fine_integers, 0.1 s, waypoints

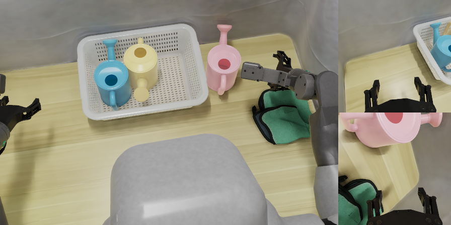R 503 -332 113, 63 4 -77, 76 -24 61, 72. L 464 346 193, 78 -18 -60, -22 -98 1, 72. Camera -28 40 1151, 39 -6 -92, -14 -99 0
50300,-33231,11317,20701,16475,7766,7240,46387,34602,19271,26984,-2905,13494,7240

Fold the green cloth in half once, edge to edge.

48405,-36511,8513,20387,17512,5591,7240,46387,34603,19271,26984,-2905,13494,7240
